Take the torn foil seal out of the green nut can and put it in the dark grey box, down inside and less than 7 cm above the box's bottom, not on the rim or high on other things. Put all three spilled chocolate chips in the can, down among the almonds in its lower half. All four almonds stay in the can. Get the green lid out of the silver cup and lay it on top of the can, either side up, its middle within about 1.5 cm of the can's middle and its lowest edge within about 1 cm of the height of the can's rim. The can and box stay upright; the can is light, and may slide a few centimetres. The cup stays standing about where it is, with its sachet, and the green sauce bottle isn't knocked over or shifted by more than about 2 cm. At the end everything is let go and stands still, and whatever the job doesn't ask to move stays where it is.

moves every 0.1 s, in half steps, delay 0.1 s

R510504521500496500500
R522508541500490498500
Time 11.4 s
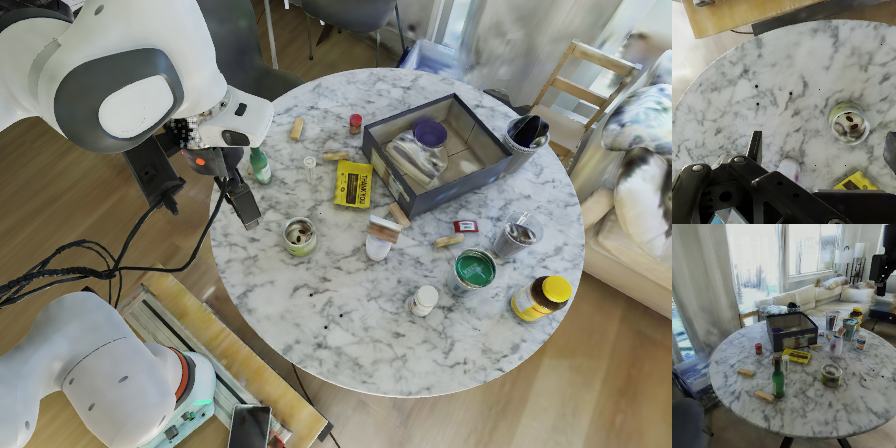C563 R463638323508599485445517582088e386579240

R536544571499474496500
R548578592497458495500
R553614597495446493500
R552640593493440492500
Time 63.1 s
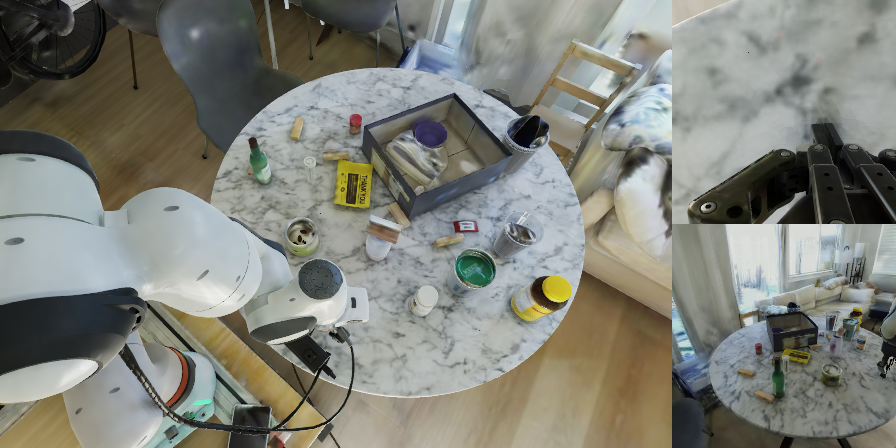C563 R496732297501600500427501568006e437572276

R481380541500496502494
R466370581500492502494
R456370611500490500494
R446386636498488500494
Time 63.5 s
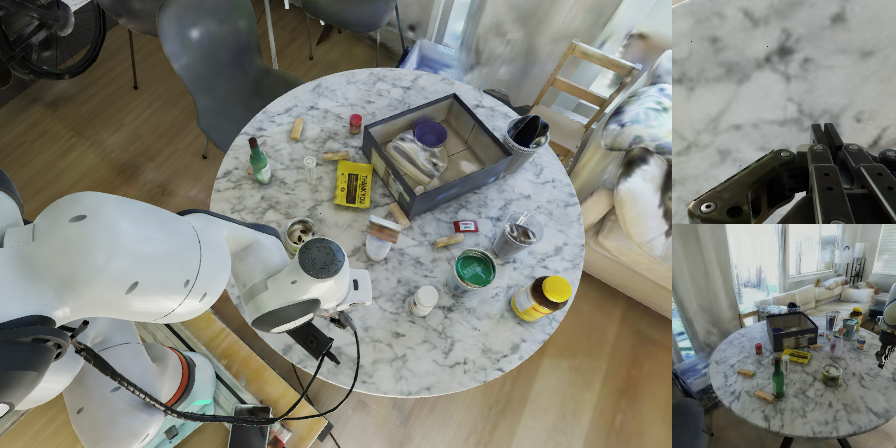C563 R494717307501600501423500564006e425569269

R442404647498488500494
R441426653498490502494
R442444655495492503494
R444474656495492503494
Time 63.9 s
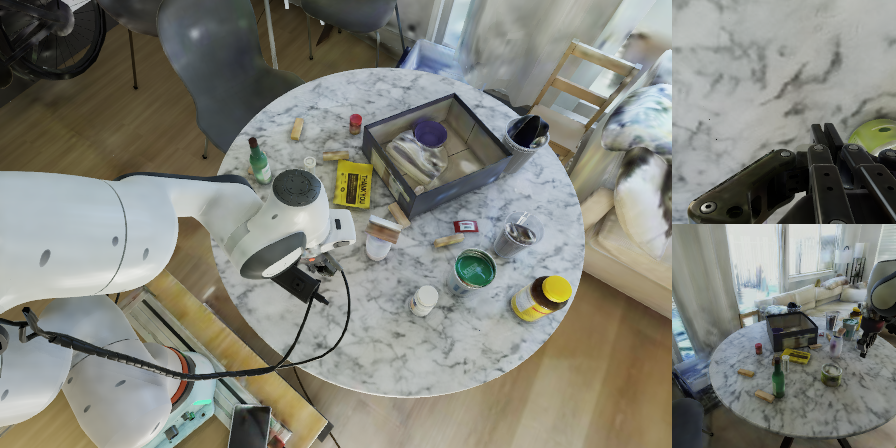C563 R486703331502600502418501557006e416568267

R448500659495492505494
R459546624495492505494
R473584590492494507494
R489590551492500507494
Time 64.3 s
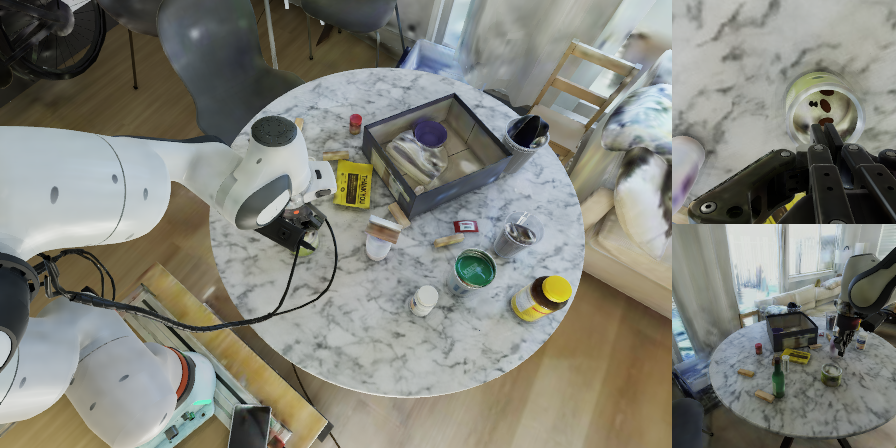C563 R479706351502600502414501550006e421569275

R500584529495502503494
R505556515
R506532511
R504514509
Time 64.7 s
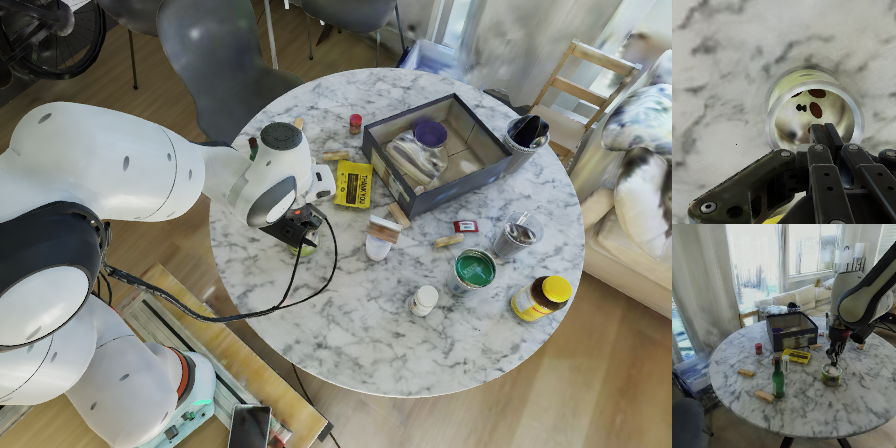C563 R478714353500600501413499550006e427570282

R505504507
R503504505
R502504502
R502506502
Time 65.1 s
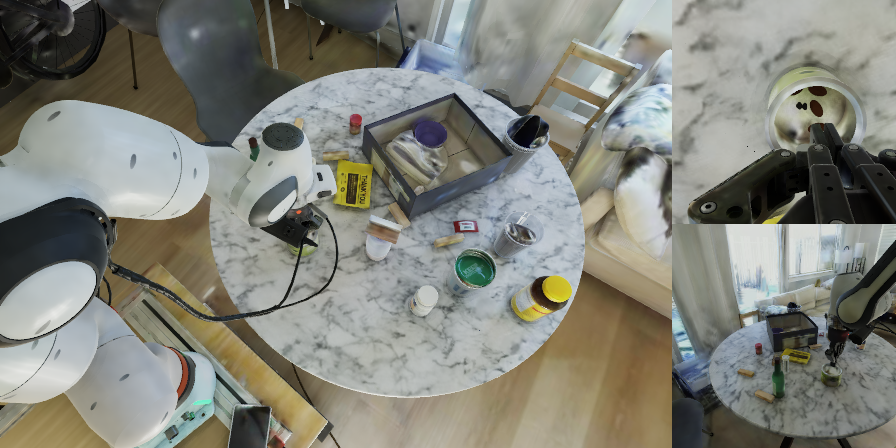C563 R479714353500600501413499550006e428571283

R502506502
R502506502
R502506502
R502506502
R502506502
R502506502
R502504502
